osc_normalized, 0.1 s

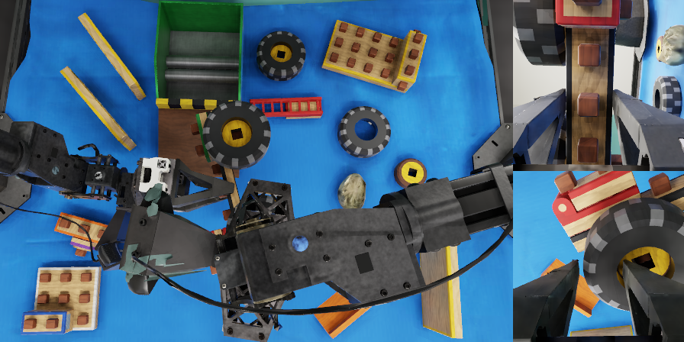R -132 1 195, 2 1 -100, 99 -15 2, 28. L -45 47 142, -9 -100 2, 1 -2 -100, 31. Camera -134 11 681, 21 -2 -98, 1 -100 2

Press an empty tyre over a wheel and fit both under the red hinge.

[-0.002, 0.000, -0.002, -0.003, -0.001, 0.009, -0.31, -0.001, 0.000, 0.003, 0.004, 0.000, -0.006, 0.43]
